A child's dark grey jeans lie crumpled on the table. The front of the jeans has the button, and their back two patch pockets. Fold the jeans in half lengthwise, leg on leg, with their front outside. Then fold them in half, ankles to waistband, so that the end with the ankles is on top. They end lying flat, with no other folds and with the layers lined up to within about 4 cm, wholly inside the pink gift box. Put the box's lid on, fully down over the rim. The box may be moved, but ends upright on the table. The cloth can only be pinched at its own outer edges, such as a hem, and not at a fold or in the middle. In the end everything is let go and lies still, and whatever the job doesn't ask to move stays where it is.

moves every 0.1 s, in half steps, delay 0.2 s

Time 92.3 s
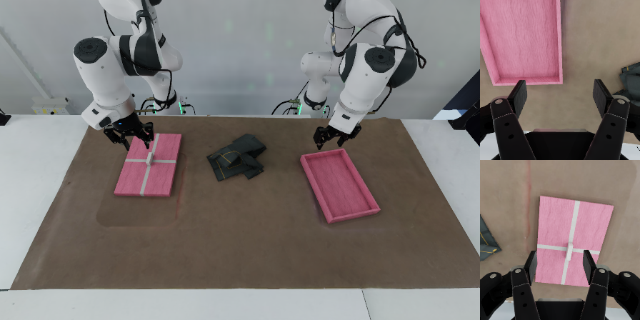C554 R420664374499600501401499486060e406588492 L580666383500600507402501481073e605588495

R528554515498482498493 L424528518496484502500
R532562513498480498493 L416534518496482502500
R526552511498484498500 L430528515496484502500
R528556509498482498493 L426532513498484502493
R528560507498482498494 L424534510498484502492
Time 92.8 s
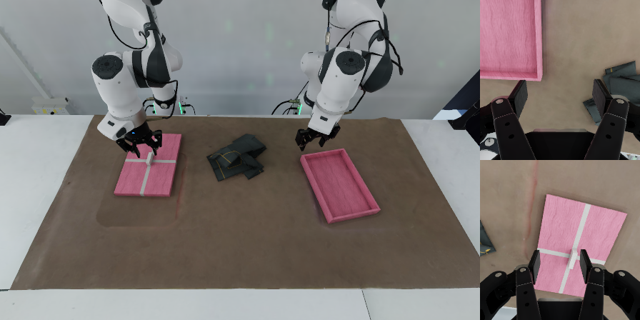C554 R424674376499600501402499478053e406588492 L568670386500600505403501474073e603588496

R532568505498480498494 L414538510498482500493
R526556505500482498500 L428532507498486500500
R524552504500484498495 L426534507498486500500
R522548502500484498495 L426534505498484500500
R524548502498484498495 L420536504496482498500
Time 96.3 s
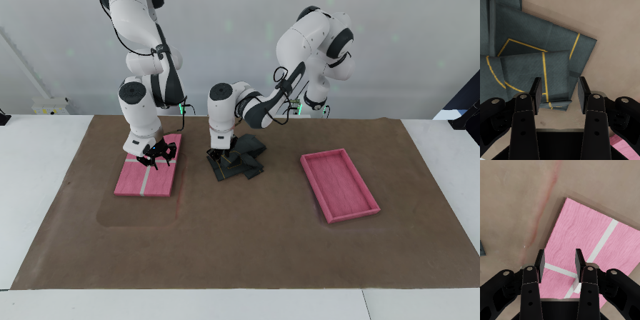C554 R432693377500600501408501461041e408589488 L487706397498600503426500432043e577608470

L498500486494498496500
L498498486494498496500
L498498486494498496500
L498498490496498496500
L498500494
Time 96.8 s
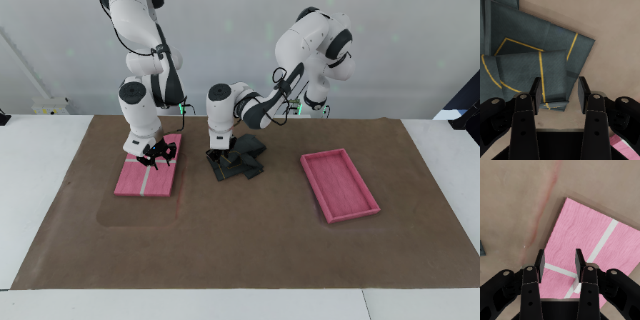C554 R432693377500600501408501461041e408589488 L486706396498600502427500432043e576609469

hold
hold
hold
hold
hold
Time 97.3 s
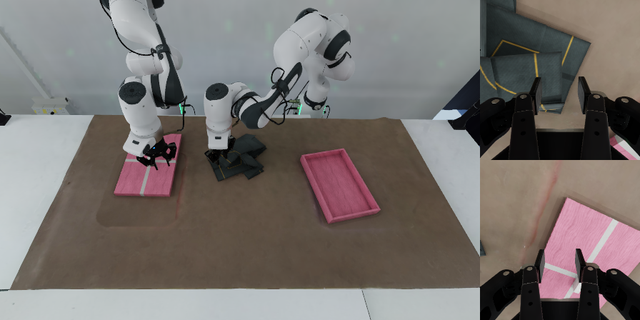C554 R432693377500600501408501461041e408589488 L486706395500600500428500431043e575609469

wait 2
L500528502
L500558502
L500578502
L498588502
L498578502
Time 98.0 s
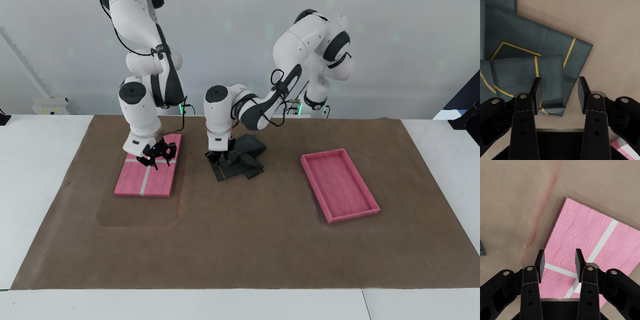C554 R432693377500600501408501461041e408589488 L486708395501600501428501431043e575610469

L500564502
L500544502
L502532502
L502520504
L502512504
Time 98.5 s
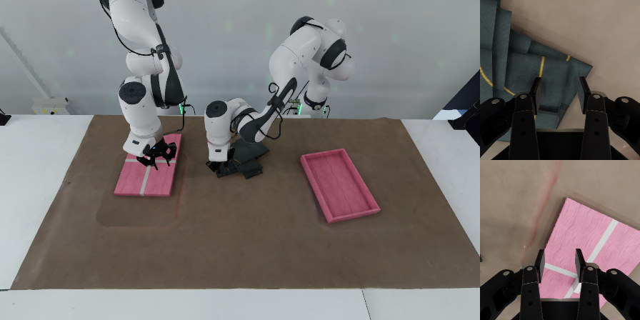C554 R432693377500600501408501461041e408589488 L486722395501600502427502431043e573615465

L502508504496500502460
L504508504496500502460
L504508504498500502460
L506510506498498502474
L508510508498498500488
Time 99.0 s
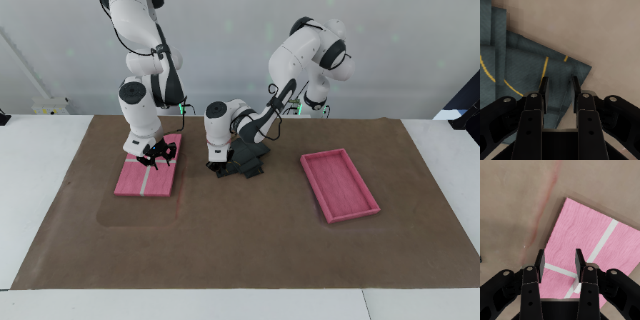C554 R432693377500600501408501461041e408589488 L485723395501600501427501431027e572615465

L510508508500500500489
L510508508500500500489
L510508508
L510508508
L510508508
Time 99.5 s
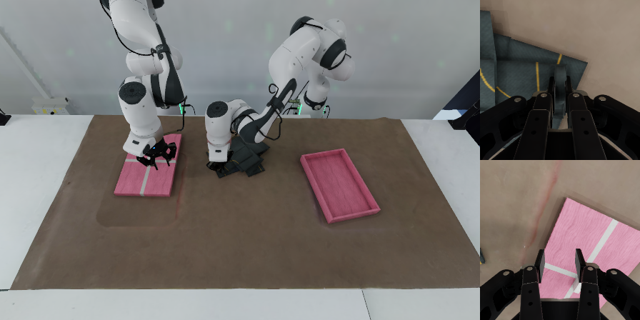C554 R432693377500600501408501461041e408589488 L485723394499600500428499431012e573615465

L510508508
L508486516492496508490
L506466524482494518490
L505450534471490525490
L507438542467488529490
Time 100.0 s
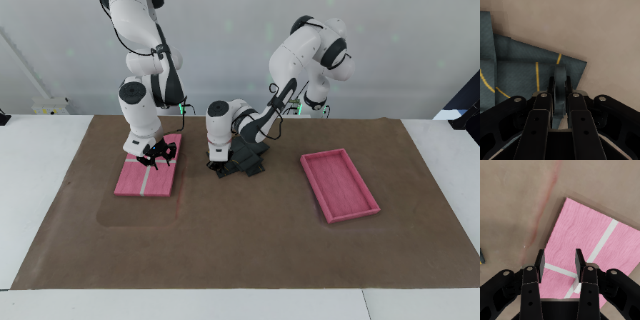C554 R432693377500600501408501461041e408589488 L485723394497600497428496430012e573613467

L515428546465486531490
L519426546465486531490
L519428548467484533490
L517434550469484533490
L511442548471484533490
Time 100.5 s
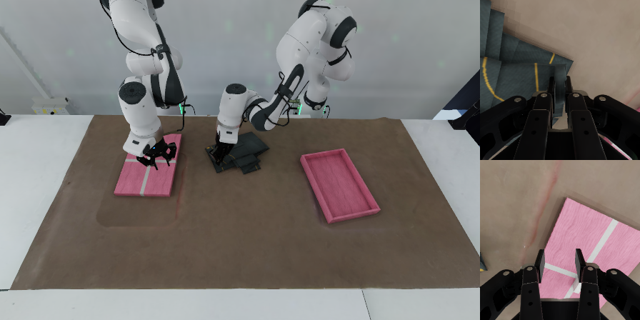C554 R432693377500600501408501461041e408589488 L482716400478595477437468429012e580602477

L509448544475486530490
L505454536481486526490
L502460522488490518490
L498464514490492514490
L496466508490494514490
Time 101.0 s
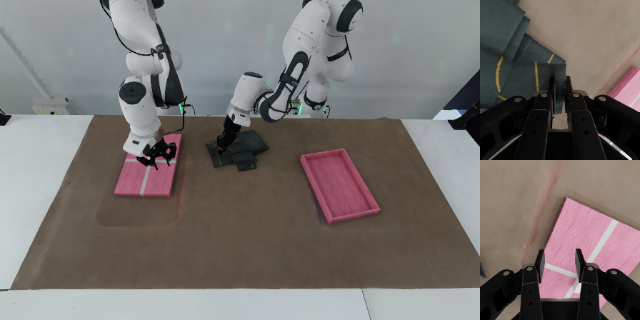C554 R432693377500600501408501461041e408589488 L484710409463584460452446431012e584595487

L496468508490492514490
L494468508490492516490
L492466508488492516490
L490464506488492514490e432504601
L490468504490492512490e438504589
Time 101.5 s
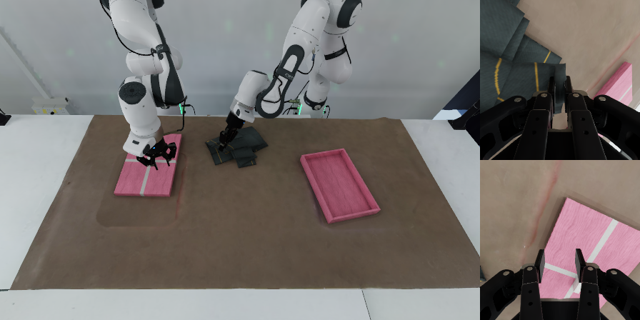C554 R432693377500600501408501461041e408589488 L485709412458579455458440432012e582594491

L484470498490492510490e447506573
L480470490490494508490e455508555
L478474484492494506490
L478482480494494504490
L482486476496494504490
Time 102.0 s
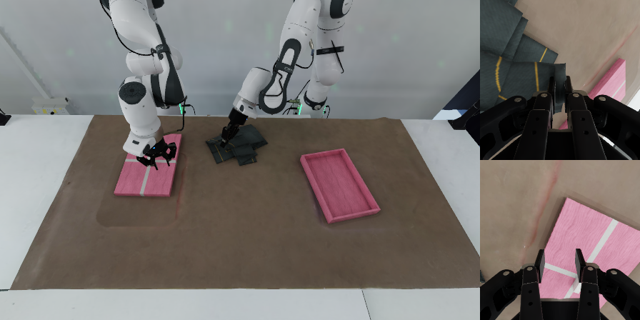C554 R432693377500600501408501461041e408589488 L486707415456576453461436433012e577594501

L484486476498494504490
L482486478498494504490
L482486480496496502490
L484490484
L488494488
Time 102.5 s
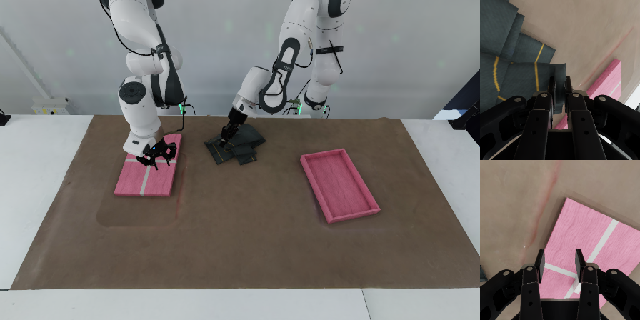C554 R432693377500600501408501461041e408589488 L485706414455575451464435433012e576594503

L492500494
L496502498
hold
hold
L502498504
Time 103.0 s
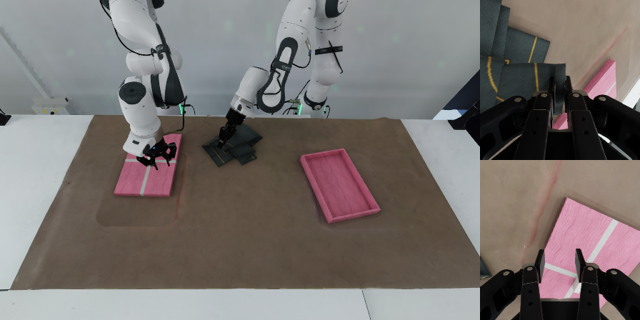C554 R432693377500600501408501461041e408589488 L483705412456574450465434434012e574595503

L502498502
L502498502
L502498502
L502498502
L502498502
L502498502
R526508509506496506500 L502496502496500496490
R554518517514492510500 L502494504492500492490
R568524521518490512500 L502492502488500490490
R580532520522490516500 L502492502486500488490
R582536510524490520500 L504496498484500486490
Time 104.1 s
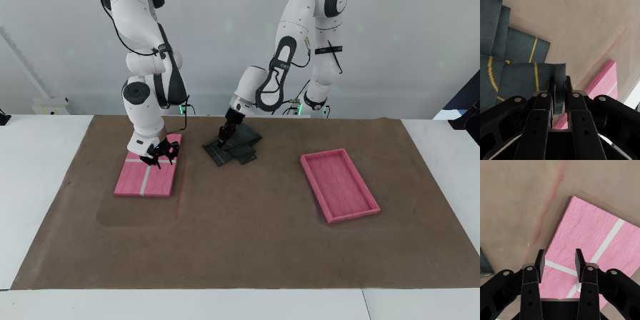C554 R436694380500600503409501459041e409589487 L483705413458574448463434435012e574595505

R572538501524490520500 L506502496484500484490e463516559
R572540495524488522495 L506502494482500484490e459520565
R574542495524488522495 L508504494480502482490
R568538493522490522500 L510502494480502484490
R566536493522490520500 L508498490482500484490
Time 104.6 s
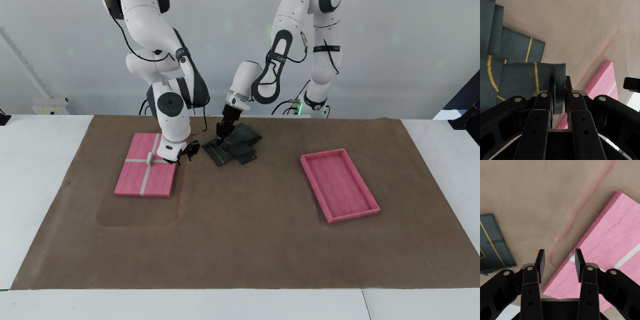C554 R452698387493598517412502452039e414592480 L482703414464573442458432440012e571595512

R558532491520490520500 L508496490484500486490
R548530489518492518500 L506494488484500488490e469524555
R540526487514494516500 L504490488486500490490e469526553
R530524485510494516500 L506492488486502490490
R518518482506496514500 L510496490488502492490
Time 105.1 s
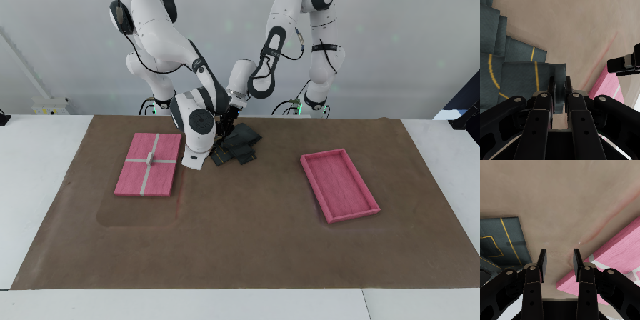C554 R464703390486595528415503447036e421598471 L482703415469572438453431444012e567598519

R514516484506496514500 L510496490488500492490
R512514484506496514500 L512494488488500492490
R512514486506496514500 L510492490488500490490
R514516486504496514500 L508492490488502490490
R514518486504496514500 L506490490486502490490e477524544
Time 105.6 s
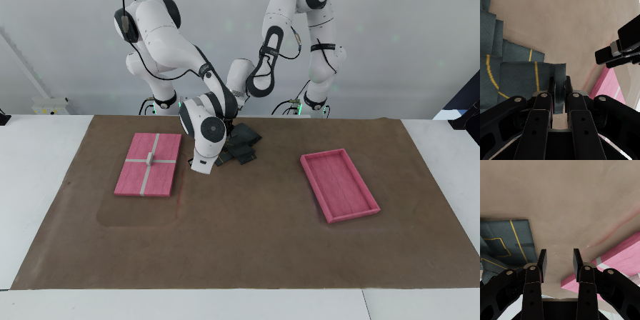C554 R469705391483593533416504445036e424602466 L482703414473570434450431447012e564600525

R512518486504496514500 L506490488486502490490e477526544
R506516484502498512500 L506490488488502492490
R500514482500498512500 L508494490490500494490
R496514482500498512500 L508494490492500496490
R494512484500498512500 L508492488492500496490
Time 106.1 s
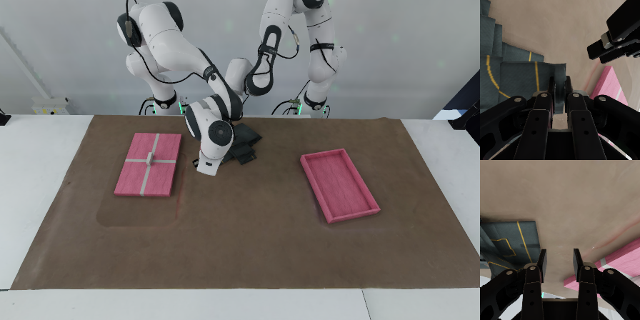C554 R472705392481592535417504444036e426604464 L482702414475569432447432450012e562602528

R494510484500498512500 L508492490494502498490
R494512484500498510500 L506496494
R498512486500500508500
R500510488
R500506492 L498502504
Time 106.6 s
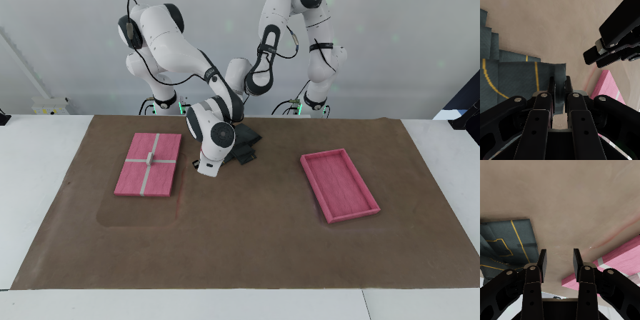C554 R472706391478591535417502444036e427605462 L483701413477567429446431452012e561604531

hold
R498496500
R498494502
R496494504
R496496504
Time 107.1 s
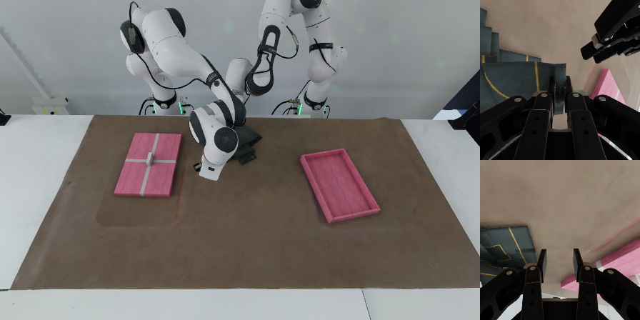C554 R472708389476590536417500444036e428607460 L483701413476567429446431453012e561604531

R496496506
R496496506
R496496506
R496496506
R496498506
R498500506
R498502506
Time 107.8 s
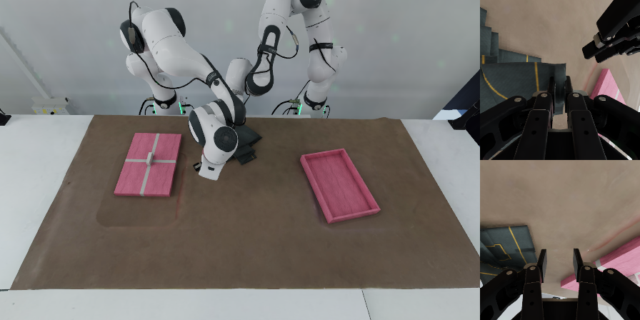C554 R472707389476590535417500444036e428607460 L483701413476567429446431453012e561604531

R500502504
hold
hold
R504502496
R504502496
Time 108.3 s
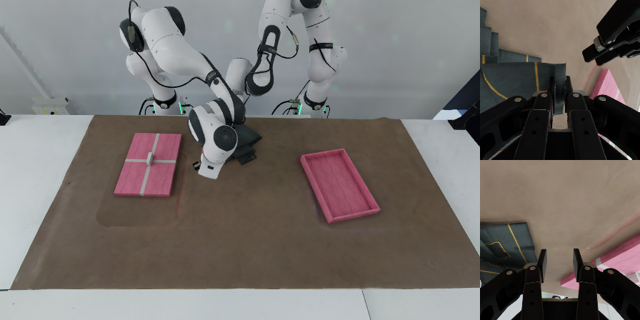C554 R471707390476590536417500444036e428607461 L483701413476567429446431453012e561604531

R524510516
R545520535
R553522545
R557532555
R551536559
R533528545
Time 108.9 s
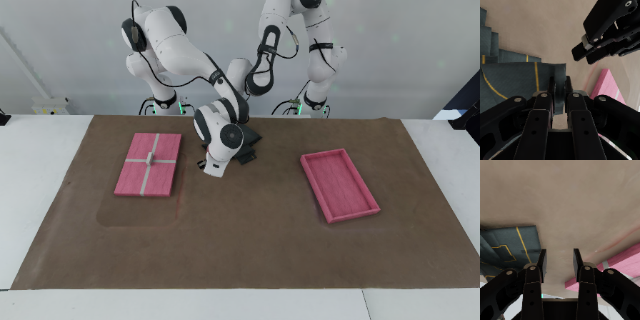C554 R476709394475590535418499443036e430606462 L483701413476567429446431453012e561604531

R517532538
R507534530502504496500
R503536528502504496500
R506526524502504496500
R506522522502504496500
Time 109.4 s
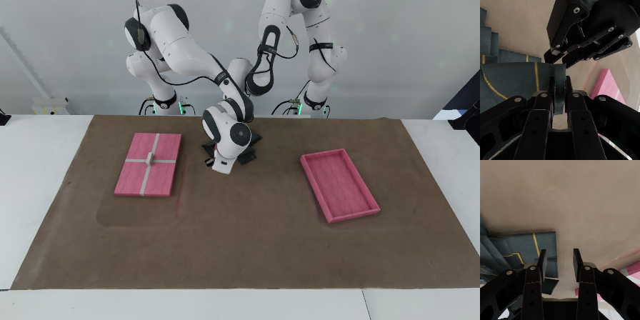C554 R480716400474590534419498442036e431606464 L483701413476567429446431453012e561604531

R508518518502506496500
R508516518502506496500
R508516516502506496500
R510512514502504496500
R510512514502504496500
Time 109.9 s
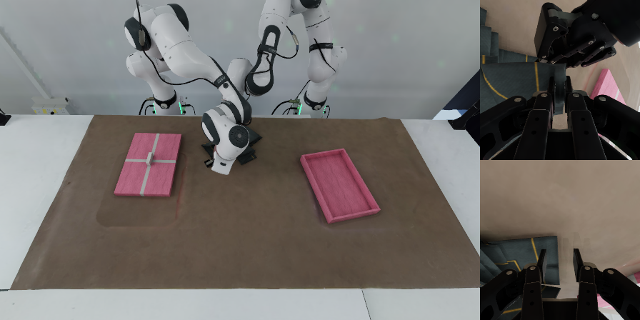C554 R479721403474590534419498442037e431606464 L483701413476567429446431453012e561604531

R508512514502504496500
R508512512502504496500
R508508510502504496500
R508506510502504496500
R508506510502504496500
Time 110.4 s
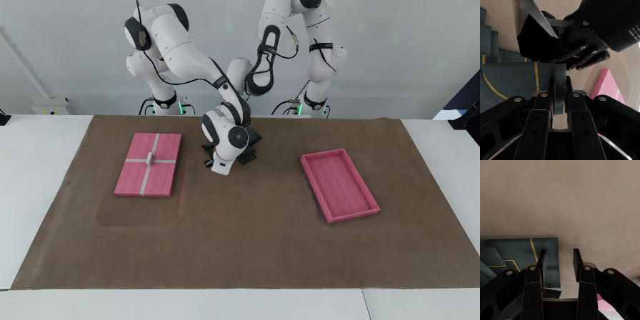C554 R479723404474590534419498442037e431606464 L483701413476567429446431453012e561604531

R508506510502504496500
R508506510504504496463
R508506510504504496463
R506506508504504498464
R496508498500502500480
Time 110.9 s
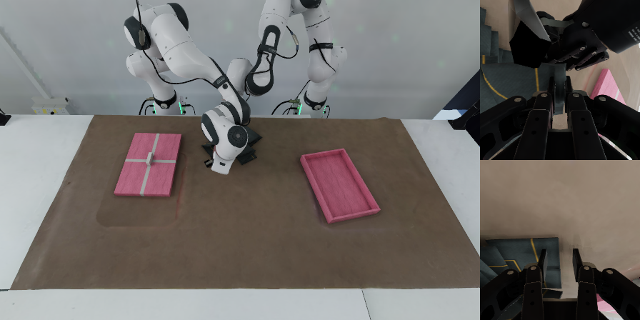C554 R479723405475591534418499443027e431605464 L483701413476567429446430453012e561604531

R496508498500502500488
R500508496500500500488
R500506496500500500488
R500506496
R500506496
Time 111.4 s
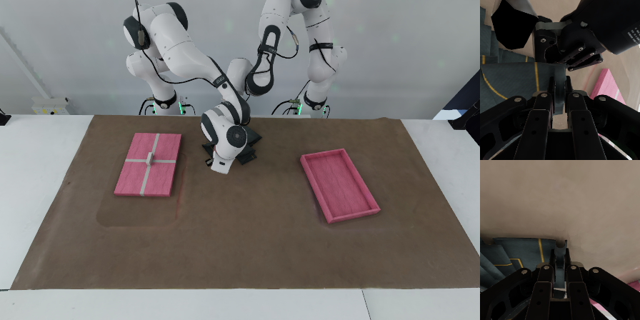C554 R480723405476591535417500444012e430605464 L483701413476567430446430453012e562603531

R500506496
R500506496
R500506496
R500506496
R500506496
R500506496
R500506496
R500506496
R500506496
R500506496
R500506496
R500506496
R500506496
R500506496
R500506496
R502490496496500498490 L504488504500502500490
R506474496494500494490 L508474508502506502490
R510456498490502492490 L514460514504508504490
R514436498488504488490 L520448518506510504490
R514414502486504486490 L526442523510510506490
R514398506486506486490 L530442525512512506490
R514388508486506486490 L533440527514512506490
R514384510488508484490 L533440529516512508490
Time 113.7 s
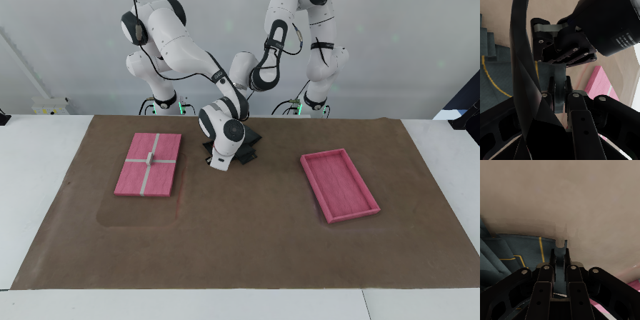C554 R482719404482593531416502445012e428602468 L485693415472567431446430454012e568599531

R516380512488510482490 L529444529516508508490
R510408510492508488490 L522454522516506508490
R510406512492508486490 L522440524514506508490e449584669
R514394516494512484490 L531412531514504512490e411652740
R518374518494518480490 L541382537516504516490e405680764
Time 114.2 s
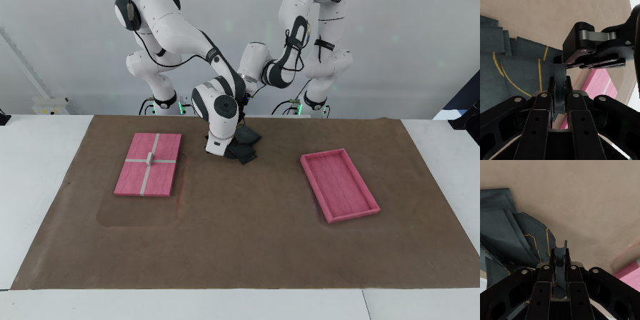C554 R484703405492596526414506450012e423595477 L492687418468573440446434449012e581592531

R518354522494522480490 L547350549520506522490e405698772
R510380524496516486490 L523350556511510526490e403702756
R502414522498508492490 L495352556501514528490e408700724
R500450520 L469362551491516528490e414688684
R508434522500510492490 L479354546492514524490e437656639
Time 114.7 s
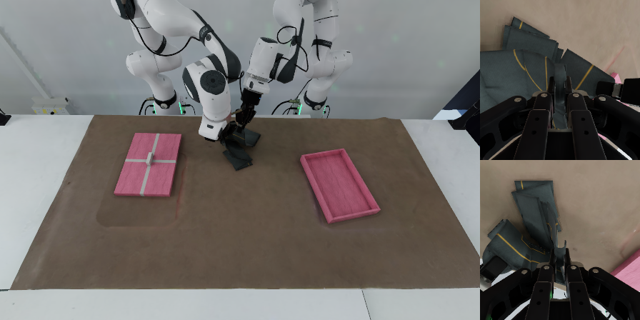C554 R487687406504597523410513459012e419591485 L504686417473582450448444436012e577598544

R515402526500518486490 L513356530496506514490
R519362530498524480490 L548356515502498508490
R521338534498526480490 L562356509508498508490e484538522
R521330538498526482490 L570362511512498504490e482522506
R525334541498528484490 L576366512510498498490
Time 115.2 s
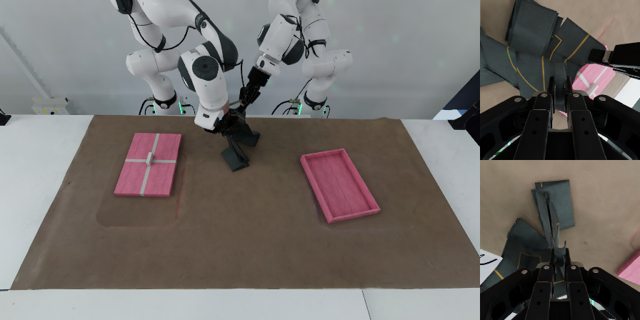C554 R490676408513597522407520469012e416589491 L505665428456581461451442434012e570618567

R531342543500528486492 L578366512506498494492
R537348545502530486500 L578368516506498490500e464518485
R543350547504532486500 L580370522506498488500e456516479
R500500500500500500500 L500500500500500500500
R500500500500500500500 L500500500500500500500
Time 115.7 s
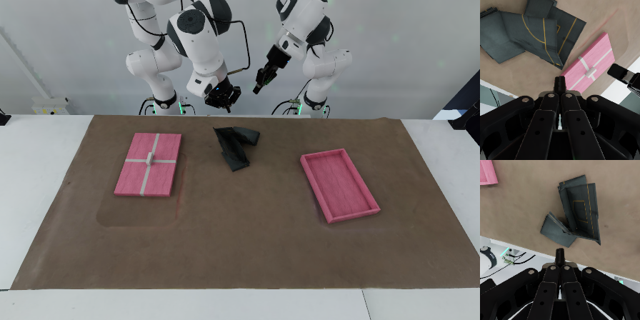C554 R495651414526595517405528489000e412586501 L518645433450583476451450429001e570616565

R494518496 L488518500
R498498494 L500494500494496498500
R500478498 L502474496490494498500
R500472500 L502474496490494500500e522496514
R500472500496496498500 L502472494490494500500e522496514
